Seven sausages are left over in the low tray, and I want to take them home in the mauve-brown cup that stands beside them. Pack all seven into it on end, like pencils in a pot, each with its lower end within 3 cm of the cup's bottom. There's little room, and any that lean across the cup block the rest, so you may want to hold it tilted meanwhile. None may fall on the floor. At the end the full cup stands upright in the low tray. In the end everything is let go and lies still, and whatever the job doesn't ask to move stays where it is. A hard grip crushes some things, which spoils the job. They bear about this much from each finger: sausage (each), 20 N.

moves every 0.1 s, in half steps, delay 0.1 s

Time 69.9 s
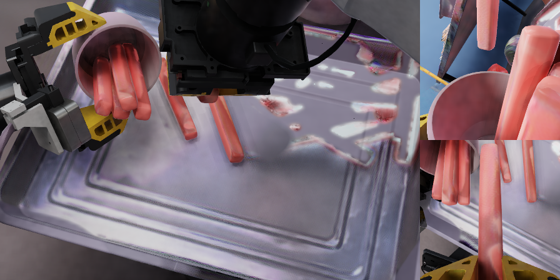C561 R486601317468594514594530513014 L465620339591501540520585451083

R460486490490498512500
R462492492491498509500
R464492491493498509500
R468492491495498509500
R468490491495498509500
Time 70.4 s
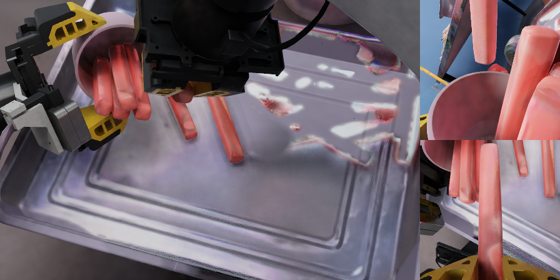C561 R481602317465593508593534511014 L465620339591501540520585451083

R468490491495498509500
R473490492495498507500
R478490491497498507500
R483488492499498506500
R485486492501498506500
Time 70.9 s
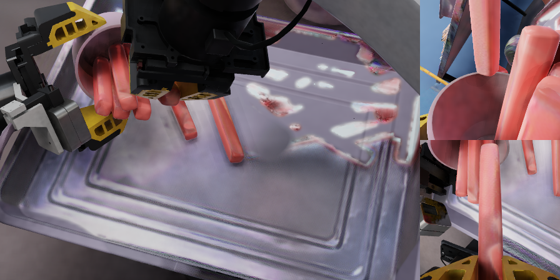C561 R479602317464593506593535511014 L465620339591501540520585451083

R485488492
R485488492
R487488494
R492490499
R496494501
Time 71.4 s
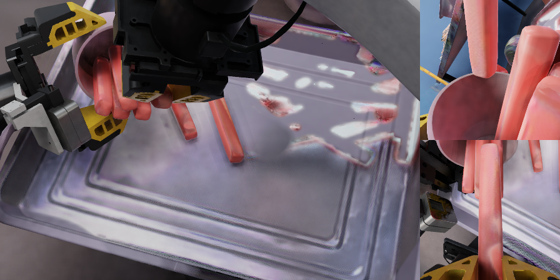C561 R478601316462592506592537511014 L465620339591501540520585451083

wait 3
R498508502498500498500
R497518505495500497500
R494524511495500497500
R494530517493500497500
R487532536496502503500
